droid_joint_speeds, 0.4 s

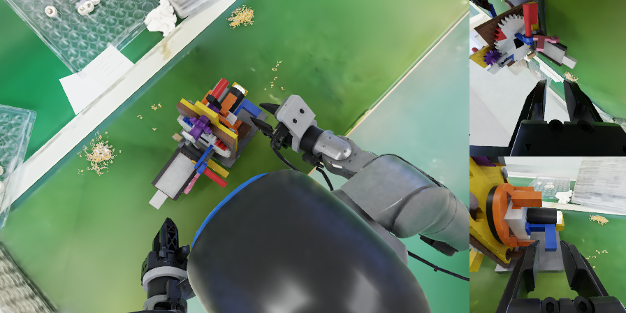R joints 30 -22 7 -31 18 4 2, 208 -166 106, 92 18 -36, 19 -98 -1, 28. L joints 14 13 31 -54 51 -72 -63, 169 99 152, 65 -44 -62, -11 75 -65, 22. Camera 91 14 765, 14 -13 -98, -69 -72 0

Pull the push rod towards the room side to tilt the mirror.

[-0.15, 0.02, 0.01, 0.08, 0.00, 0.07, -0.01, 0.66, 0.00, 0.00, 0.00, 0.00, 0.00, 0.00, 0.00, 0.73]
